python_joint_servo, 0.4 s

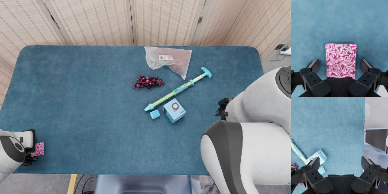R joints -1 -41 1 -153 -1 114 46, 339 -256 311, 4 -3 -100, -100 2 -4, 85. L joints 28 13 10 -156 -12 170 79, 300 502 6, 1 0 -100, -97 -26 -1, 85. Camera 207 -26 864, 39 1 -92, 2 -100 -1
right.servo_j([-0.020, -0.718, 0.018, -2.664, -0.020, 1.982, 0.804])
right.gripper.move(0.085)
left.servo_j([0.487, 0.235, 0.167, -2.728, -0.215, 2.960, 1.379])
left.gripper.move(0.085)

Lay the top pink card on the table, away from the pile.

left.servo_j([0.445, 0.188, 0.217, -2.744, -0.173, 2.927, 1.348])
